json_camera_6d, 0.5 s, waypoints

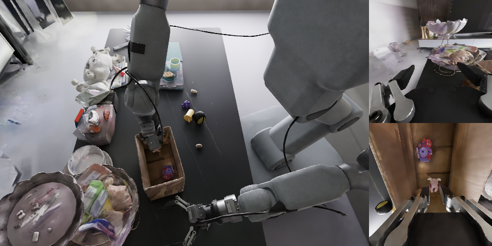R -121 99 875, -1 56 83, -96 22 -16, 27. L -74 321 645, -95 31 10, -21 -83 52, 100. Camera 894, 0 -56 -83
{"right": {"position": [-0.121, 0.099, 0.875], "rotation": [0.269, 0.796, -0.542, -0.963, 0.219, -0.156], "gripper": 0.027}, "left": {"position": [-0.074, 0.321, 0.645], "rotation": [-0.244, -0.474, -0.846, -0.210, -0.826, 0.524], "gripper": 0.100}}

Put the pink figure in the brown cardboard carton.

{"right": {"position": [-0.123, 0.128, 0.918], "rotation": [0.272, 0.797, -0.540, -0.962, 0.218, -0.164], "gripper": 0.000}, "left": {"position": [-0.074, 0.321, 0.645], "rotation": [-0.244, -0.474, -0.846, -0.210, -0.826, 0.524], "gripper": 0.100}}
